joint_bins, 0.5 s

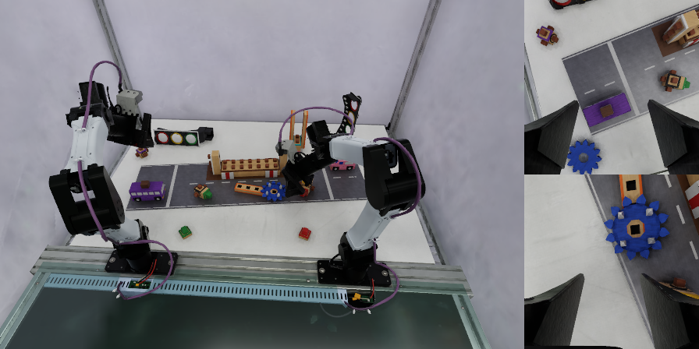R joints 20 80 50 -33 -38 -42, 250 -125 93, 13 70 -70, 96 -27 -9, 65. L joints 21 62 66 -47 27 25, 288 349 238, 76 -20 -62, -26 -97 -1, 80. Camera -459 -83 819, 72 5 -69, 6 -100 -1

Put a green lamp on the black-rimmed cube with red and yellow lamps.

148 113 125 112 185 195 157 128 128 128 128 128 128 233
